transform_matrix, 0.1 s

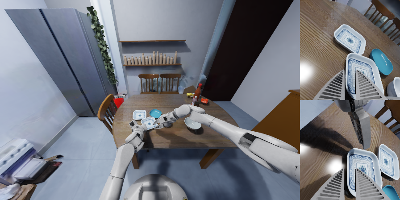R 556 -13 65, 22 61 -76, 79 35 51, 24. L 567 101 60, 80 -4 -60, 35 -78 52, 24. Base. Camera 51 27 689, 83 0 -56, -1 -100 -2
right matrix: -0.576 0.786 0.225 0.556 0.712 0.347 0.610 -0.013 0.401 0.511 -0.760 0.065; gripper: 0.024
left matrix: 0.489 0.348 0.800 0.567 0.623 -0.781 -0.041 0.101 0.611 0.518 -0.598 0.060; gripper: 0.024
base: 0.000 0.000 0.000

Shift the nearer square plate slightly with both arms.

right matrix: -0.576 0.786 0.225 0.559 0.713 0.348 0.609 -0.009 0.400 0.511 -0.761 0.058
left matrix: 0.491 0.344 0.800 0.574 0.620 -0.784 -0.044 0.103 0.612 0.517 -0.598 0.052
